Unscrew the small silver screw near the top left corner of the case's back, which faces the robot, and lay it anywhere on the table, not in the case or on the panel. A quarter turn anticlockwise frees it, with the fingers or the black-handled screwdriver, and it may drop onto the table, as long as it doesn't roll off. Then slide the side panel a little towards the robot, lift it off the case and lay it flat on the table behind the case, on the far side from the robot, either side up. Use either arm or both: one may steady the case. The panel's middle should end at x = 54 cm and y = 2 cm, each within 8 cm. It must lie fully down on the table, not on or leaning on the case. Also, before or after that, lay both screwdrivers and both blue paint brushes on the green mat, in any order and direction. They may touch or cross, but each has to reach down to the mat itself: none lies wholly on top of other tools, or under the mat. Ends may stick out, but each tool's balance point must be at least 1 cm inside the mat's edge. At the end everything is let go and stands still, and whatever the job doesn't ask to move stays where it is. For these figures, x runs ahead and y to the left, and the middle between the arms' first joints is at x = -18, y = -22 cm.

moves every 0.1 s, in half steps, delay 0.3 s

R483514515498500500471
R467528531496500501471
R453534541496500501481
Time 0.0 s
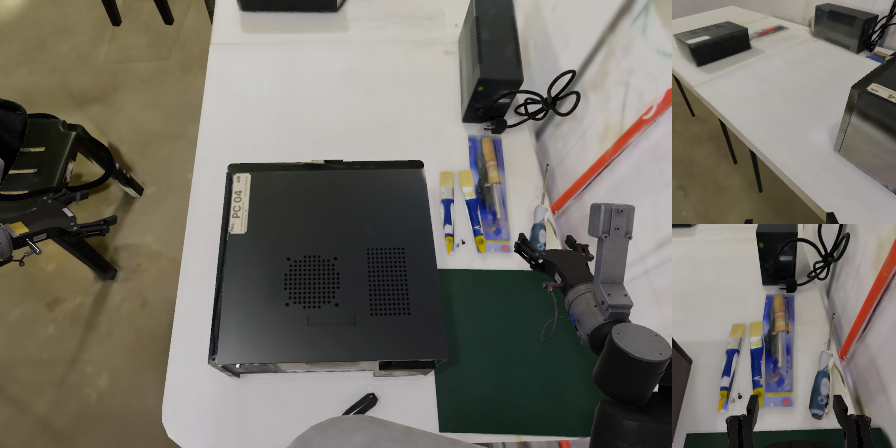C565 R584672321504557582600502494070e572668196 L397671336554556563576500435071e390631218

R452536546
R448536546496498501500
R449538544492500501500e486502545
R450534546492500501500
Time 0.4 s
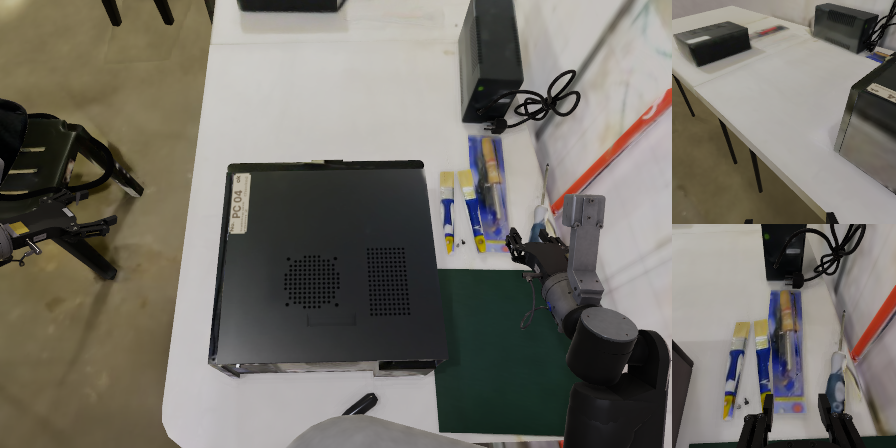C565 R578678327505559580600501493042e569669201 L397671336554556563576500435071e390631218

R449534544492498501500
R451534544492500500500
R455532541490502500500
R460524536490500502500e490494547
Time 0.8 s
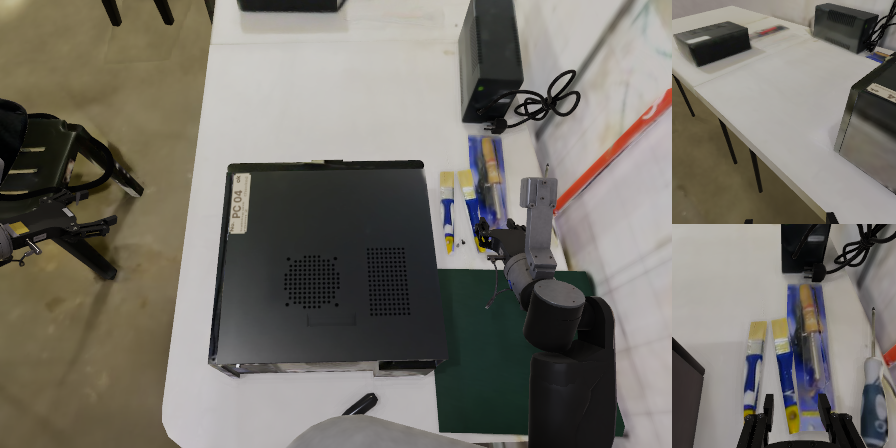C565 R568686336505563577600501493042e565669209 L397671336554556563576500435071e390631218

R469518528492500501500e505494538
R485512519
R486510515496500499500
R484510513
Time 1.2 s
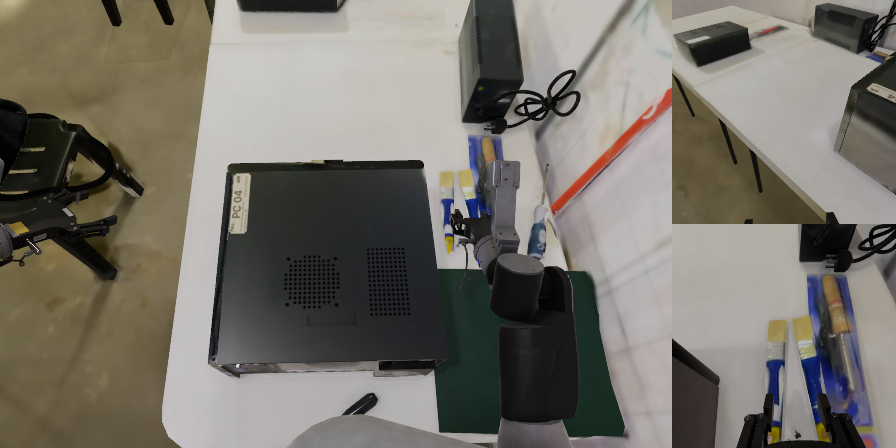C565 R560692343505569573600501492042e561668218 L397671336554556563576500435071e390631218

R482508514496500501500e510494521
R488508510e518494519
R496504511497500496500
R492506510
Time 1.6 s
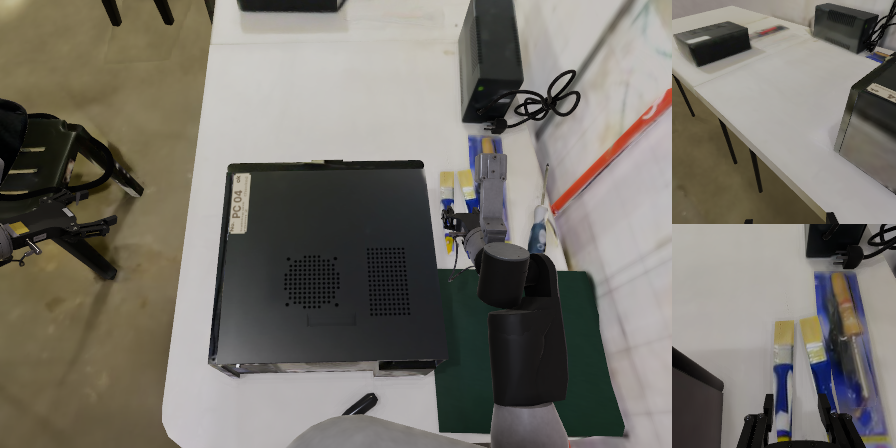C565 R557695346505571570600501492042e561667222 L397671336554556563576500435071e390631218

R488506510496498501500
R489506508e517494517
R493502505e518496511
R505500503
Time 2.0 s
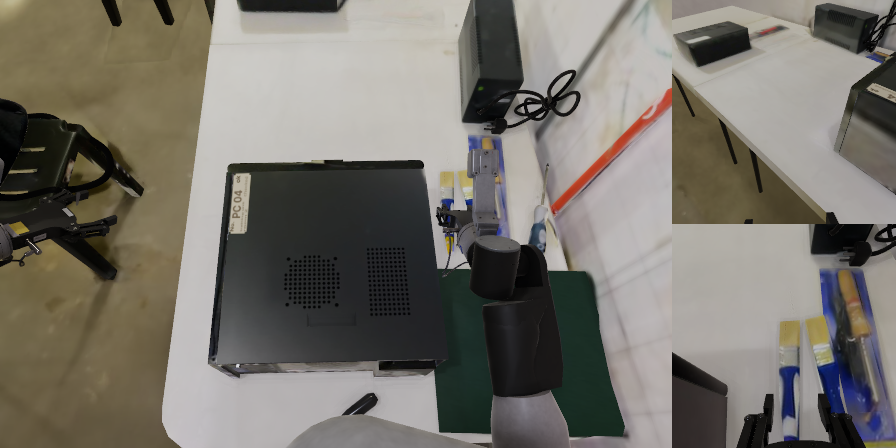C565 R556696348506572569600500492042e562667225 L397671336554556563576500435071e390631218

hold
hold
hold
hold
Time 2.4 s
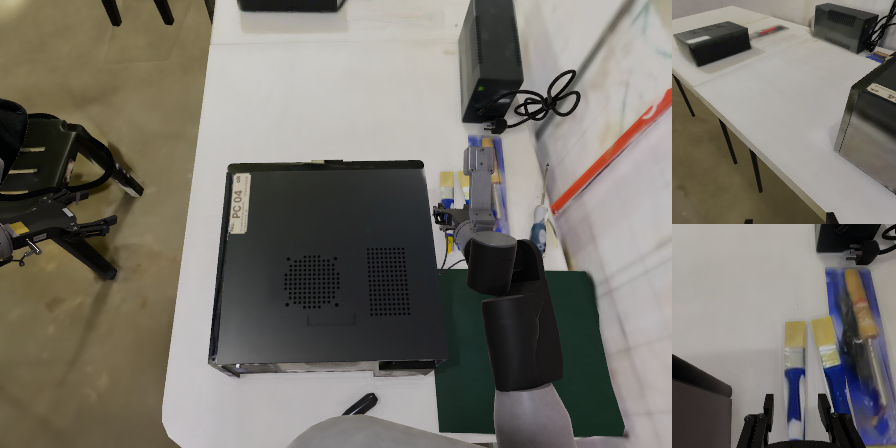C565 R555697349505573568600500492042e564666227 L397671336554556563576500435071e390631218

R502516510500502500500
R502530520
R502536522498502498500
R502530520
R497524517e526492518
R496516511e529492513
R508512511
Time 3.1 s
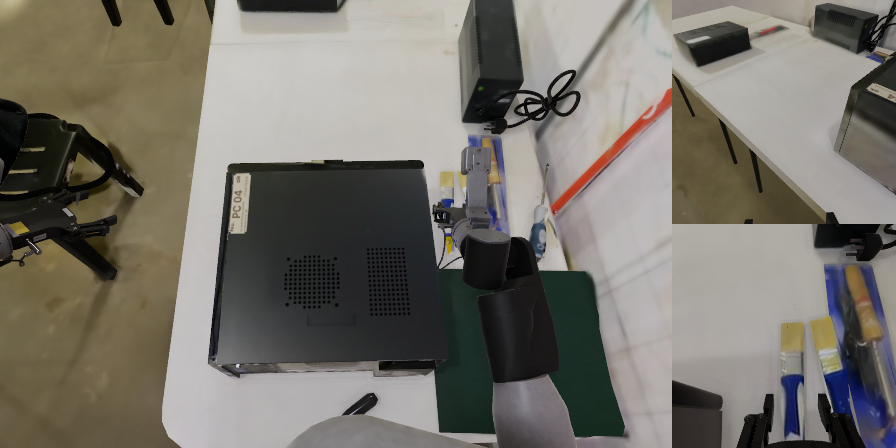C565 R556703353507573568600500490042e565665230 L397671336554556563576500435071e390631218

R504512509
R501512508
R501512508
R501512508e520492510
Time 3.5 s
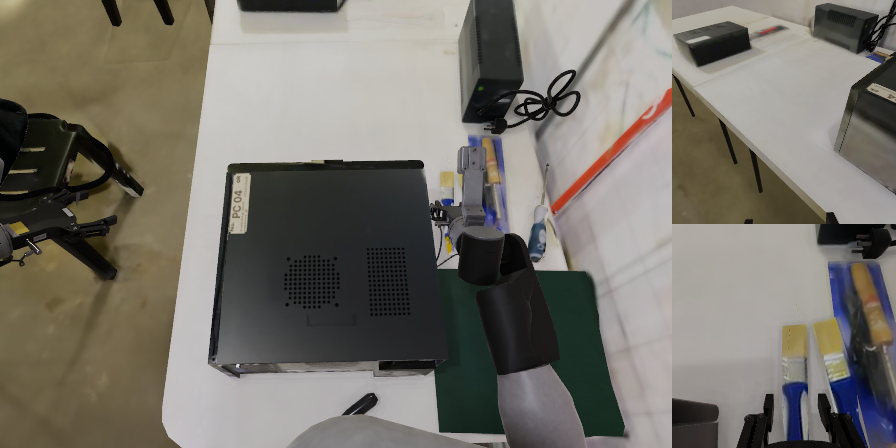C565 R555706355507573568600500491042e568664232 L397671336554556563576500435071e390631218

R500512508e522492510
R505504505502500498460
R502500502500502500460
R500502498500500500473
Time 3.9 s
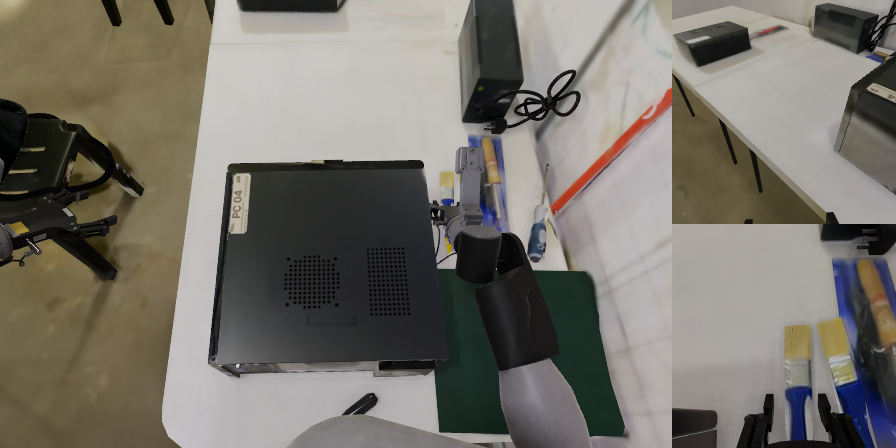C565 R555708356506573568600500490042e570663233 L397671336554556563576500435071e390631218

R498502498500500500475
R498502498500500500475
R498502498500500500475
hold
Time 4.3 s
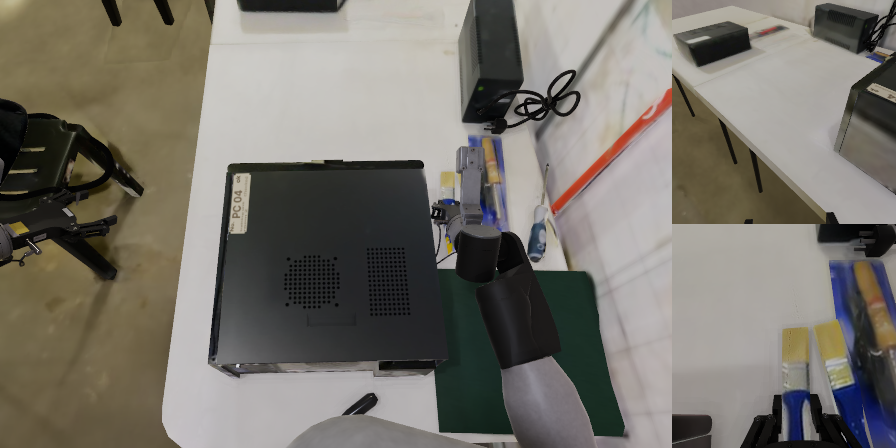C565 R556708357507573568599500490026e571663234 L397671336554556563576500435071e390631218

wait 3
R499474496
R499448492
R500430480
R501432463502498502490
R504460444502496502490e532512453
R510484433504496501490e545510439
R513500426
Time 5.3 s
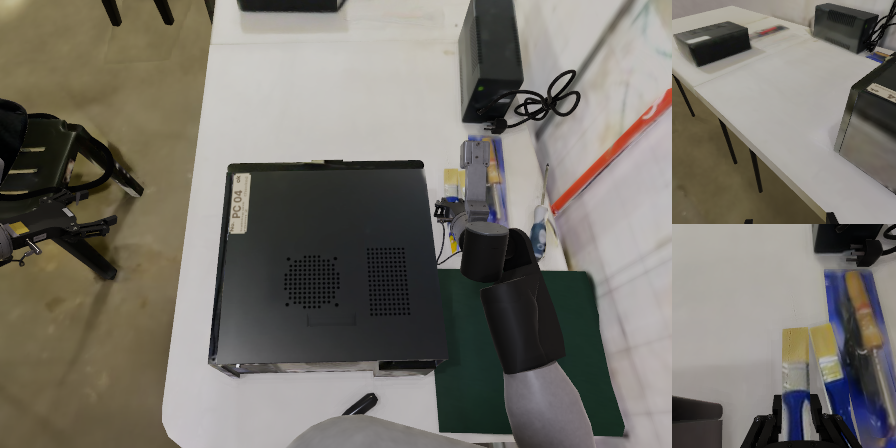C565 R555699353507574567600499491026e571664231 L397671336554556563576500435071e390631218

R507502452
R507500452502496500490
R509498439504494499490e542498441
R511502427
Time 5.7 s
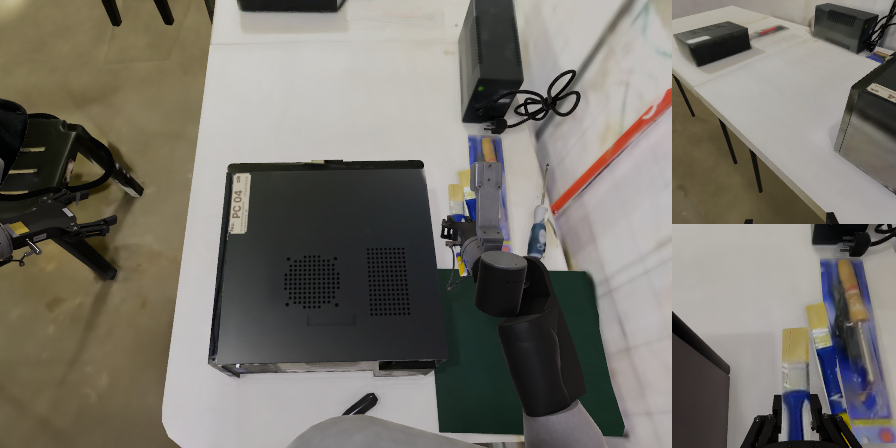C565 R556696339504573569600501493026e577666219 L397671336554556563576500435071e390631218

R509502450
R507500450502496500490e536488455
R509496439e548482442
R512502424501494496490
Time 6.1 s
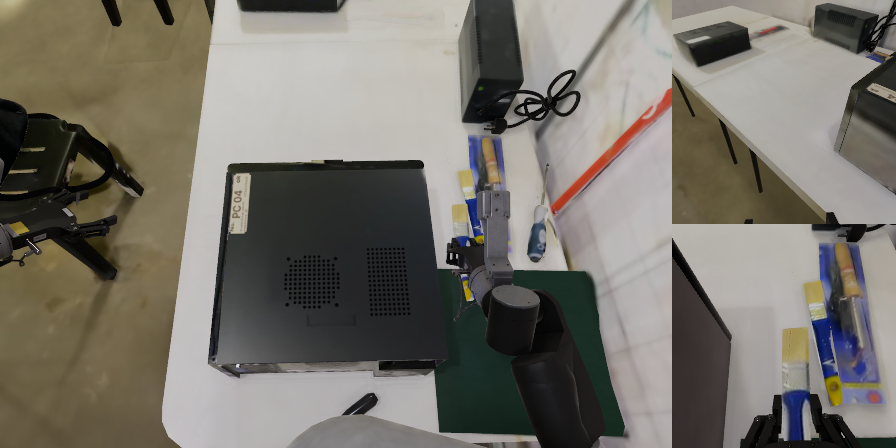C565 R557696329502571570600501496026e582666209 L397671336554556563576500435071e390631218

R505502450
R507506450
R507506440502498500490
R507512431500496500490
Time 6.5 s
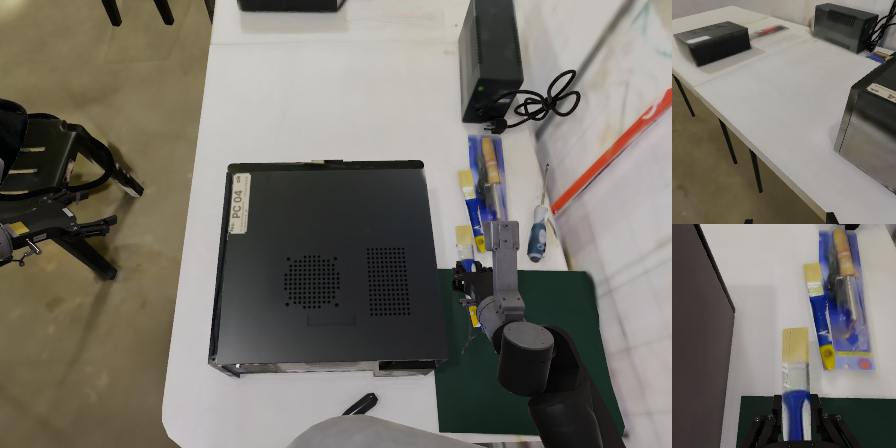C565 R558696317500571571600500499026e590662198 L397671336554556563576500435071e390631218

R506508458
R507518474
R504524479498498498490
R503532475
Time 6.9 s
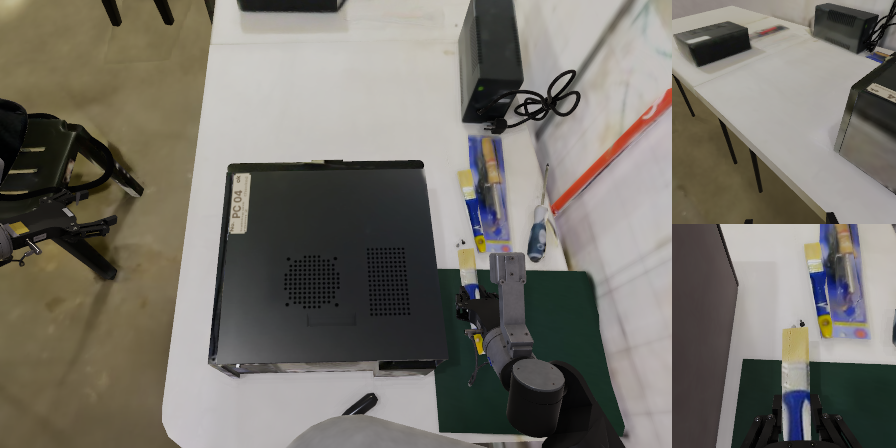C565 R558698306499570571600501501026e594658187 L397671336554556563576500435071e390631218

R503518485
R504516491
R503516495498500500490
R503516493
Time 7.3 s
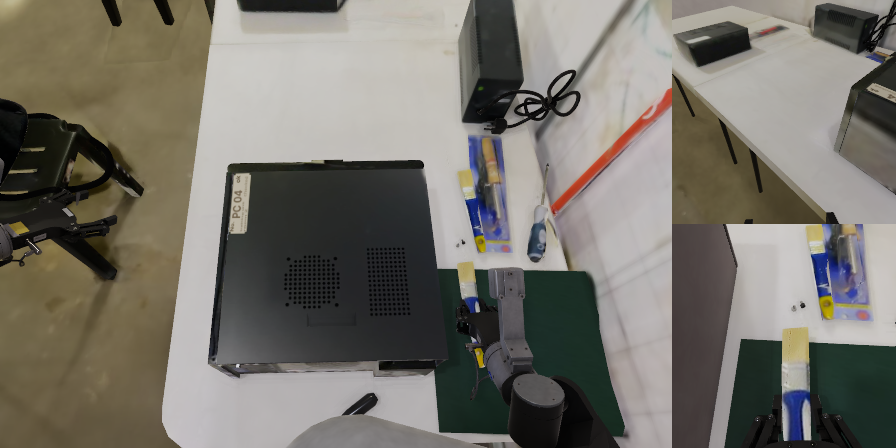C565 R559702302499571570600500502026e596656184 L397671336554556563576500435071e390631218

R501514496
R501514496498500498490
R503512495
R502510498
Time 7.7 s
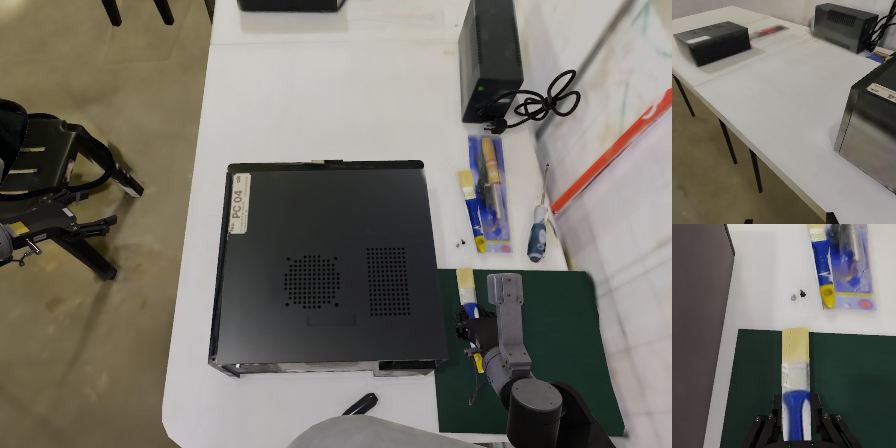C565 R559705300498572569600501502026e596655183 L397671336554556563576500435071e390631218

R502506500
R502502500500500500515
R502500502500500500515
R502500502500500500513
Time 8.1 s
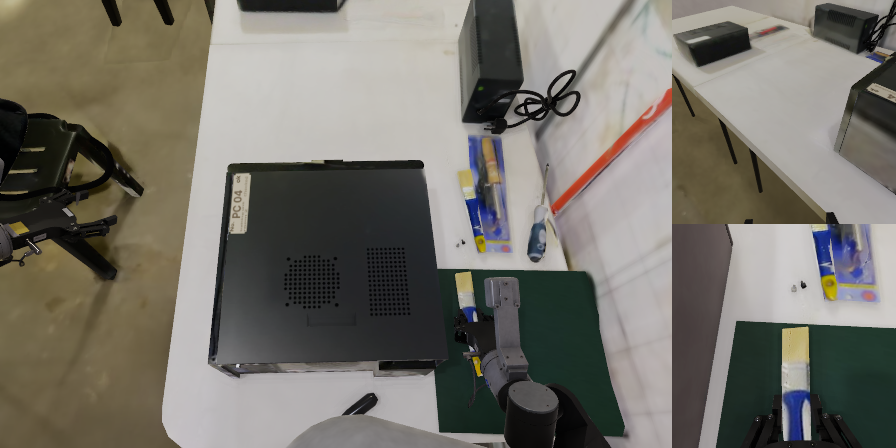C565 R559708299499573568600500502026e596655182 L397671336554556563576500435071e390631218

hold
hold
hold
hold
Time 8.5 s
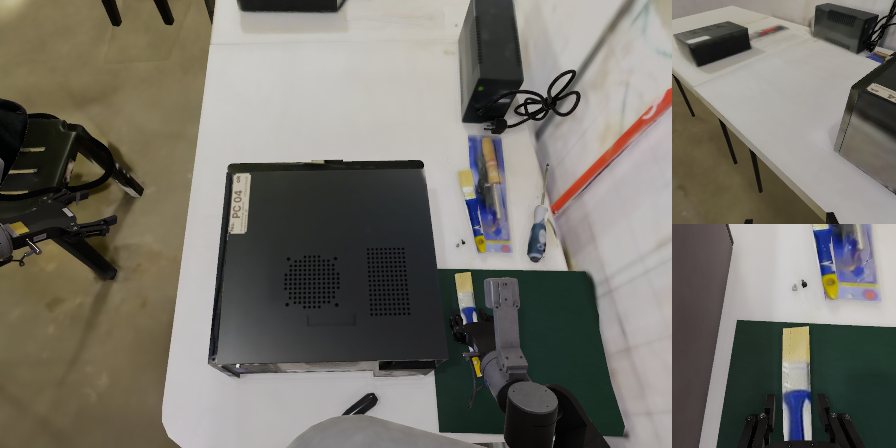C565 R559708299499573568600500502040e596655182 L397671336554556563576500435071e390631218

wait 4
R498472502
R499444504
R502424530
R505424550506498501500
R511450569508498500500
R512480575508498500500
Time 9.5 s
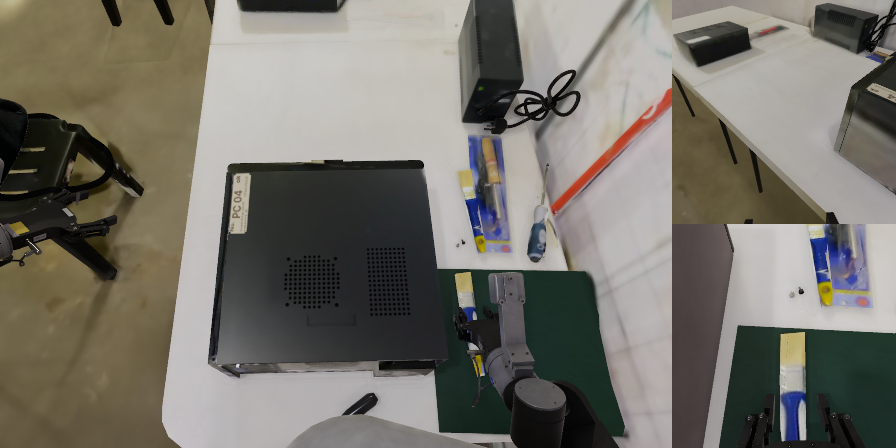C565 R559702300499574567600500502040e596656184 L397671336554556563576500435071e390631218

R512496577508498500500
R507496550
R509498549
R508500564504498501500
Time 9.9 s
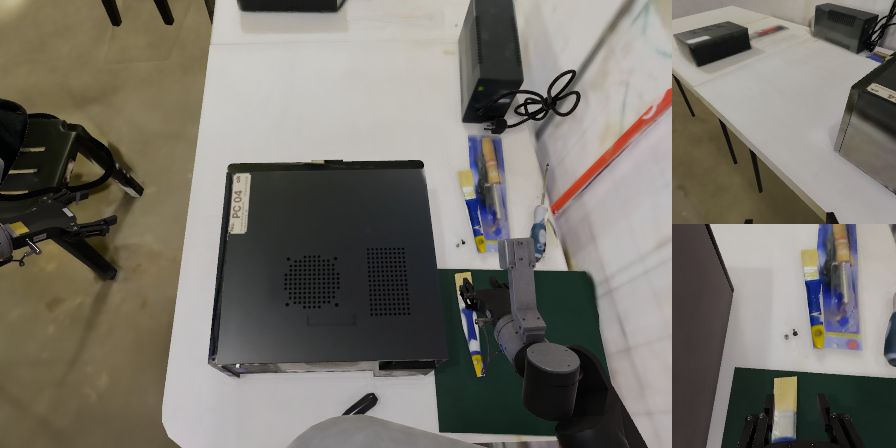C565 R562695312497571570600500504040e596658193 L397671336554556563576500435071e390631218

R512498577508498500500e511496559
R509498549e511494539
R511500547
R508502555504498501500
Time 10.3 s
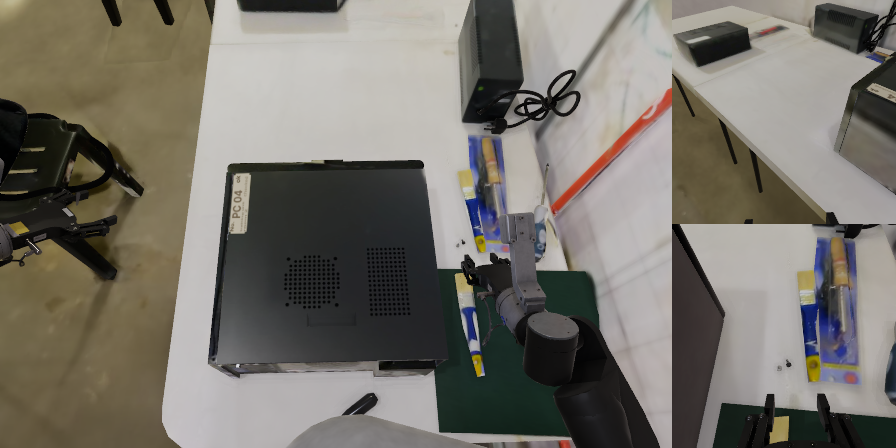C565 R564695324496569572600500505040e597659202 L397671336554556563576500435071e390631218

R509498559506498501500
R507498548
R502496530
R499496525504500499500
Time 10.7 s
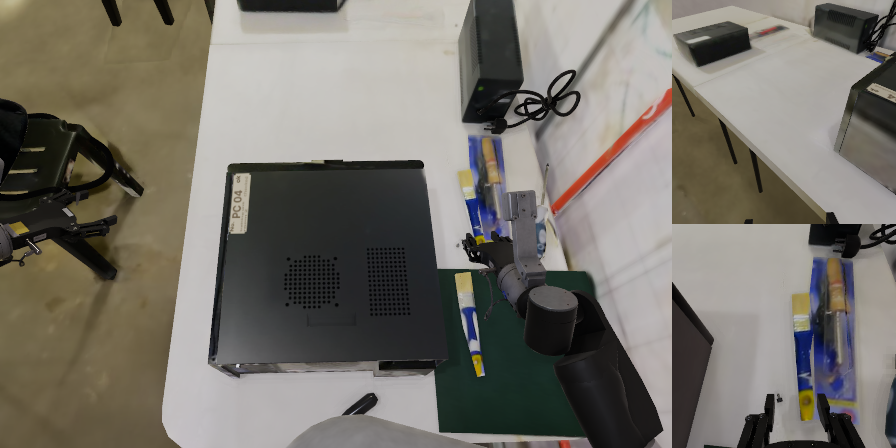C565 R566696334495567574600500506040e598658210 L397671336554556563576500435071e390631218

R499500525
R498500523502498502500
R499498518
R501498516
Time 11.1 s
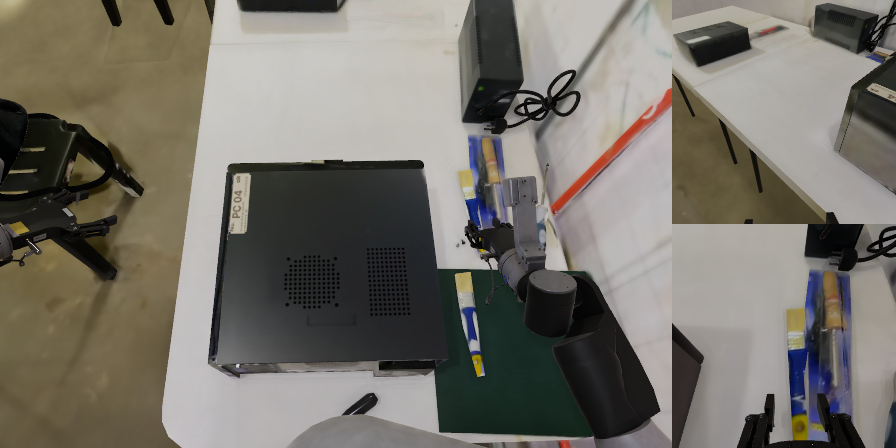C565 R568696340496566575600500506040e598658215 L397671336554556563576500435071e390631218

R501500516
R497498517504498499500
R497498517
R498500509
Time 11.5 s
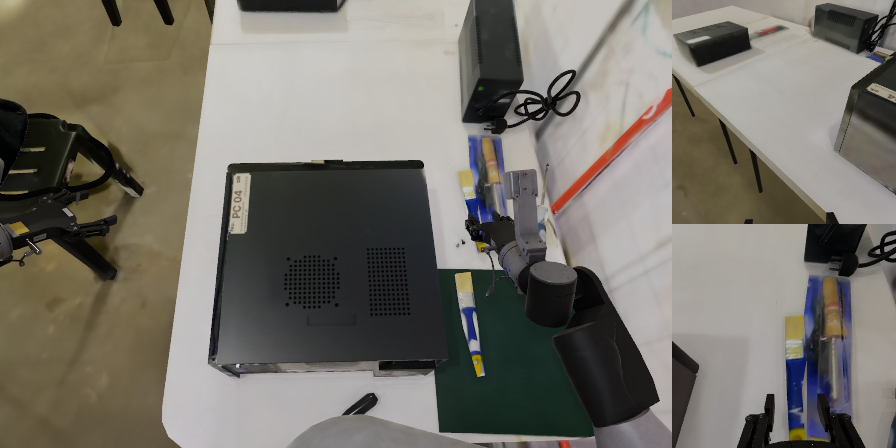C565 R568696344495566575600500506040e598657218 L397671336554556563576500435071e390631218

R497498505
R494498501
R494498501
R494498501
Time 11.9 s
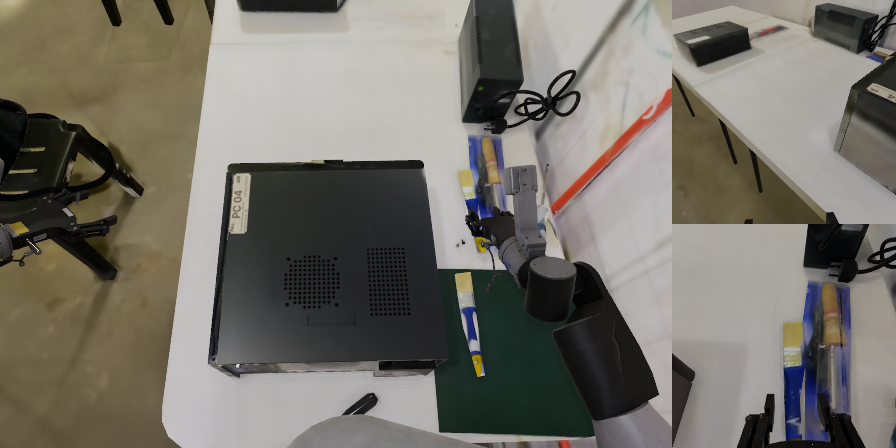C565 R569696346495565576600500507040e598657219 L397671336554556563576500435071e390631218

hold
hold
hold
hold
hold
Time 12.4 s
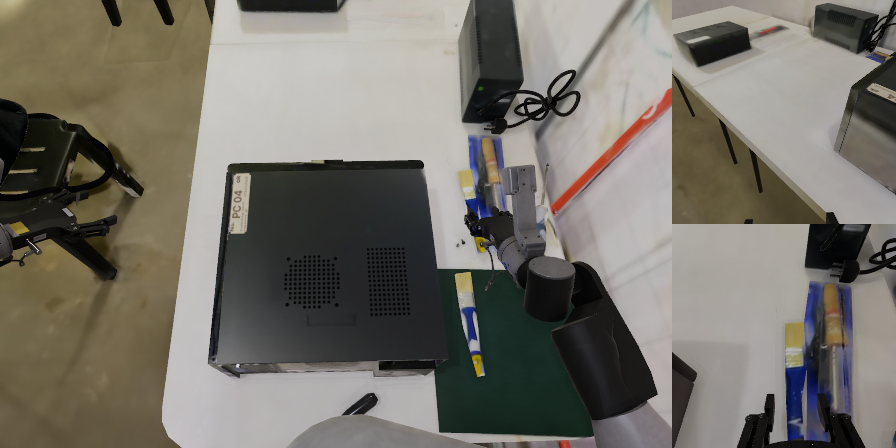C565 R568696346494564576600500507040e597657220 L397671336554556563576500435071e390631218

R500516510
R500532520500502500500
R500538522
R497532519
R501526516
R500520510
R502516510
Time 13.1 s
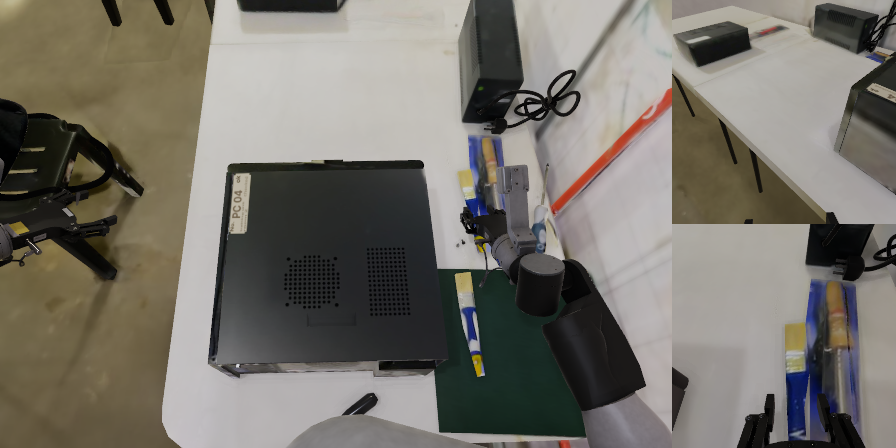C565 R568701350495564577600500507040e596657222 L397671336554556563576500435071e390631218

R500514508
R500514508
R500514508
R501514508
